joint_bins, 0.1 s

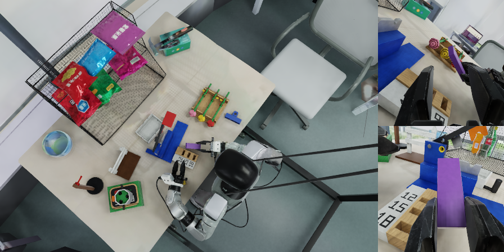R joints 24 -22 21 -32 -1 -6 10, 214 -51 82, 84 54 -8, 54 -82 17, 26. L joints 1 34 7 -23 -60 39 -43, 232 67 117, 45 -90 -1, -71 -36 60, 33. Camera 93 189 1331, 17 -23 -96, -80 -60 0

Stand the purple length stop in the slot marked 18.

127 129 128 131 127 123 127 0 128 128 128 128 124 131 131 100
